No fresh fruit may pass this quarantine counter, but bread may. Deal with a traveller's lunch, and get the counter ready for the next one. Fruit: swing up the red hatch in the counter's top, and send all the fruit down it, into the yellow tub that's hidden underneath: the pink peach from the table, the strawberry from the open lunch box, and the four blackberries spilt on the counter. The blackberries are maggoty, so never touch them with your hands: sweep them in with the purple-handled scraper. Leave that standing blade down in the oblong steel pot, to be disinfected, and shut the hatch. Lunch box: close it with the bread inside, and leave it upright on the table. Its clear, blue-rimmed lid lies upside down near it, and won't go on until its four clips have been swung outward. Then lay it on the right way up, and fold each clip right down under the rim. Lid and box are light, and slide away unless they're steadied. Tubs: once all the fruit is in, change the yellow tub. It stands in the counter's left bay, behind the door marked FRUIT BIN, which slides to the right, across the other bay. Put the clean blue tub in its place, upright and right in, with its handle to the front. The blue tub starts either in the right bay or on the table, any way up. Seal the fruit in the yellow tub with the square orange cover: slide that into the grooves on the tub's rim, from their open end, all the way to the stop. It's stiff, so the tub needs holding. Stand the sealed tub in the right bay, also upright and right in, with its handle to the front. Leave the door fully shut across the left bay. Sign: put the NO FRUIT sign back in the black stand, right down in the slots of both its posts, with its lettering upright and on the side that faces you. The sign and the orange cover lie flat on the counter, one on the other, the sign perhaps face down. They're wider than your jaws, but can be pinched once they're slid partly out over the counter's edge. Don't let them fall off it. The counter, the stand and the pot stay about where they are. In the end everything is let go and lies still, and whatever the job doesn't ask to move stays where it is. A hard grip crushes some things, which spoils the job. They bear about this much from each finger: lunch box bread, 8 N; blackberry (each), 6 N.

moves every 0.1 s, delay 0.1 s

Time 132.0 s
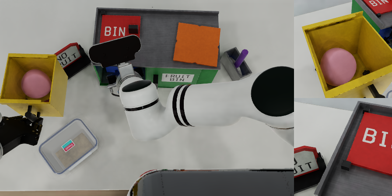C570 R485682334483582554595499530025e541583281 L440662297525579556591500459014e392553242

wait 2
R504493486
R508485473499500500500
R522477467496507499500
R535470469494516498500
R543483485500521498500
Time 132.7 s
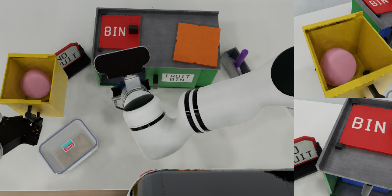C570 R491675322487585551598501522025e545578284 L440662297525579556591500459014e392553242

R547498503507524498500
R531510508506515499500
R509516507502505500500
R501517510
R500517509
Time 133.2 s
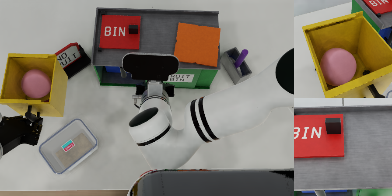C570 R505676323502582557600500496025e546579284 L440662297525579556591500459014e392553242

R500510504e495503497
R499504500e495499499
R498500499
hold
hold
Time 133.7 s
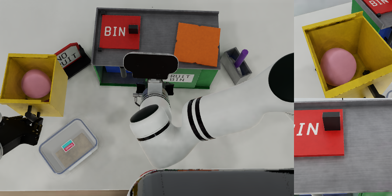C570 R505680325502582557600500496025e545581283 L440662297525579556591500459014e392553242

hold
R489500499500495500500
R477500498501490500500
R466500498501482500500
R459500497500475500500
R457499498500473501500
R458498500500473501500
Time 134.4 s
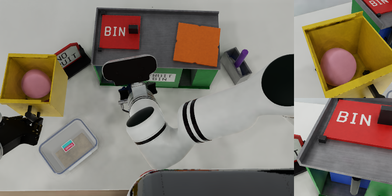C570 R491680324486582555597499525025e543580283 L440662297525579556591500459014e392553242

R461498500500474501500
R464498500500476501500
R474498500500483501500
R481498500500489501500
R491499501500495501500
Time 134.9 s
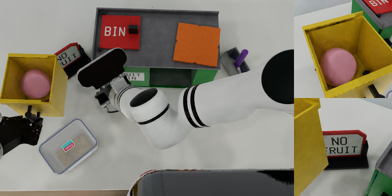C570 R474680323465582545579499561025e543578283 L440662297525579556591500459014e392553242

R496499501
R497499500
R497499500
R497499500
R497499500
R497499500
R497499500
R504492496500499500514
R512484492500499500514
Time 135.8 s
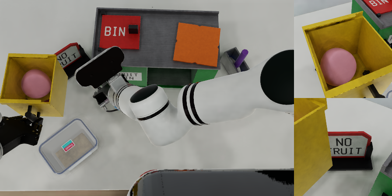C570 R473680322464582544578500563028e543576284 L440662297525579556591500459014e392553242

R520472490500493494510
R523463491501487488500
R524461499501480484500
R526464505501475482500
R525467513502476483500
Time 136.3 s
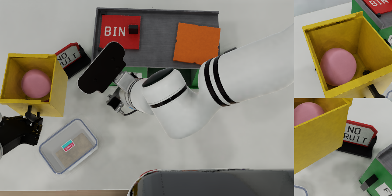C570 R484667316471589535557487581039e547558288 L440662297525579556591500459014e392553242

R524472514502475483500
R526478518504475483500
R526482520504476484500
R527487521505476483500
R528489522505476483500
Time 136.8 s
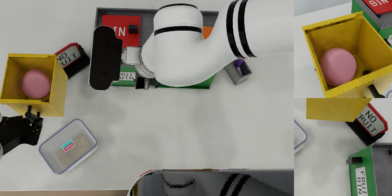C570 R497655324485594530503470595039e550546288 L440662297525579556591500459014e392553242

R527491522505475482500
R527492524506476481500
R527493525505475481500
R527494526505474481500
R530495530504475482500
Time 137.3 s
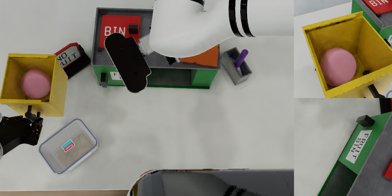C570 R511651336501593536448470580039e551547289 L440662297525579556591500459014e392553242

R532496531503474482500
R534499534504474483500
R535501534504473484500
R530507530504474485500
R526512525504476487500e518514505
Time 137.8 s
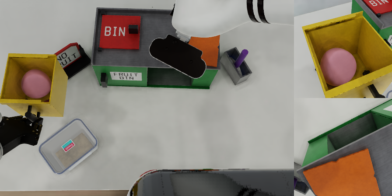C570 R526651352510588546409489540039e556549290 L440662297525579556591500459014e392553242

R517515515503482491500e514513504
R512515507503489494500
R504508503502494498500
R500504499
hold
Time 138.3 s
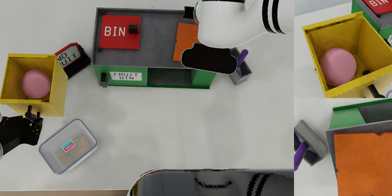C570 R533656358509585552401500517039e560553291 L440662297525579556591500459014e392553242

hold
hold
R501504500
R501509500
R500511499
R499511499
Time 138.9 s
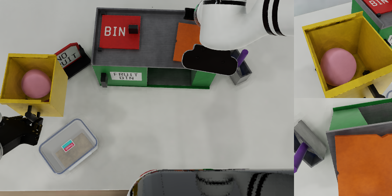C570 R533658358508585552401499517039e560554292 L440662297525579556591500459014e392553242

R499507498
R499503497
R498501491
R497500486
R497499485
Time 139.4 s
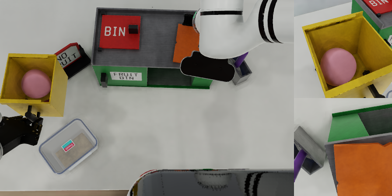C570 R532660355508585552402499517039e560556292 L440662297525579556591500459014e392553242

R497498486
R498498490
R499499493
R500499495
R499499494
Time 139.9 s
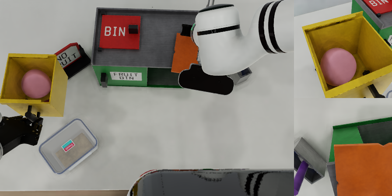C570 R531660349508585552401499517039e559553291 L440662297525579556591500459014e392553242

R500499497
hold
hold
hold
hold
R500498502500500499478
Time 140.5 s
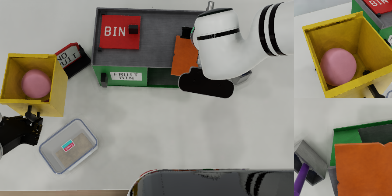C570 R531660348508585552401499517039e560552291 L440662297525579556591500459014e392553242

R500497504500500499478
R500485502501500505484
R500475497502500510500
R507474486506502520500
R513481474509504529500
